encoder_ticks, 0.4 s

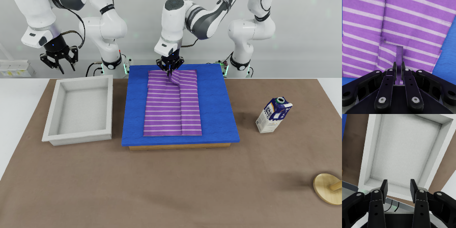R joints -3 -30 -5 -130 -3 100 -30, 390 -469 278, 0 0 -100, 41 -91 0, 42. L joints -3 -7 -56 -121 -9 119 -64, 288 -45 164, -2 -5 -100, 22 -97 5, 12. Camera 1051 -45 882, -58 1 -81, 0 100 1
2011,1712,1987,568,2012,3188,1703,42,2009,1973,1416,666,1946,3406,1324,12

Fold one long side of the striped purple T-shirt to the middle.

2011,1712,1987,568,2012,3188,1703,42,2010,2052,1390,691,2052,3413,1234,0
